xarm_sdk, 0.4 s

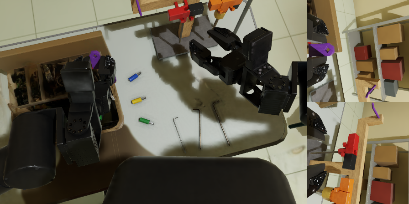R 437 -178 206, 87 30 -40, 32 -95 0, 46. L 423 113 234, 87 -11 -48, -16 -98 -6, 26. Camera 156 24 780, 23 -5 -97, -23 -97 0
right.set_servo_cartesian([436.6, -177.7, 206.3, -179.3, -66.6, 18.1])
right.set_gripper_position(472)
left.set_servo_cartesian([423.3, 113.1, 234.4, -172.5, -61.0, -15.9])
left.set_gripper_position(268)

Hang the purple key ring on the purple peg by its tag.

right.set_servo_cartesian([436.4, -177.5, 206.3, -179.3, -66.6, 18.0])
right.set_gripper_position(474)
left.set_servo_cartesian([431.1, 87.7, 237.9, -171.4, -65.3, -15.6])
left.set_gripper_position(0)
